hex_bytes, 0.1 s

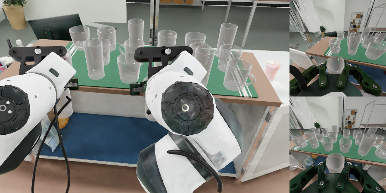R 36 368 532, -7 48 87, 100 -2 9, 61. L -241 382 558, -12 46 88, 99 0 13, 60. Camera 903, 1 61 79, 100 -2 0

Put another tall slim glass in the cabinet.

7607F58578057FB80AC3675981684D8158007F5C3E
